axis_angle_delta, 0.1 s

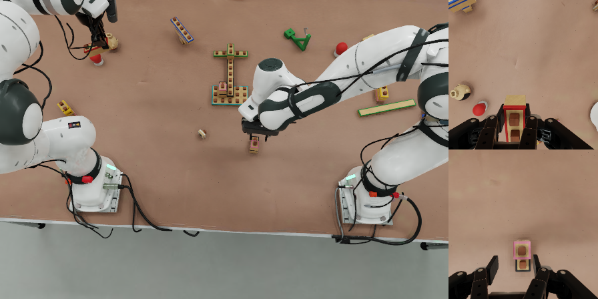R 144 -108 97, -25 1 -97, 9 100 -1, 56. L 400 462 300, 0 0 -100, -97 -25 0, 32. Camera -307 -3 1138, 36 2 -93, 5 -100 -1

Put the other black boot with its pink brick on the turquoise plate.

right position: -0.9 0.8 -3.5; rotation: 0.61 0.79 0.05 1.3; gripper: 5.6
left position: 0.0 0.0 0.0; gripper: 0.0
